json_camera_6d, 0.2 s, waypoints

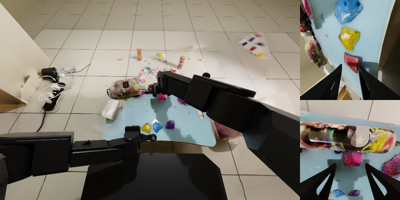R 70 -28 735, -1 48 88, 99 -12 8, 75. L -80 162 626, -3 -9 100, 1 100 9, 41. Base. Camera 646, 1 -52 -86
{"right": {"position": [0.070, -0.028, 0.735], "rotation": [-0.146, -0.868, 0.475, 0.989, -0.122, 0.082], "gripper": 0.075}, "left": {"position": [-0.080, 0.162, 0.626], "rotation": [0.999, -0.013, 0.030, 0.010, 0.996, 0.085], "gripper": 0.041}, "base": [0.000, 0.000, 0.000]}

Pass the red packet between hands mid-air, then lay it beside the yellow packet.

{"right": {"position": [0.070, -0.028, 0.735], "rotation": [-0.151, -0.868, 0.472, 0.988, -0.125, 0.087], "gripper": 0.076}, "left": {"position": [-0.076, 0.162, 0.614], "rotation": [1.000, -0.009, 0.024, 0.007, 0.996, 0.087], "gripper": 0.060}, "base": [0.000, 0.000, -0.001]}
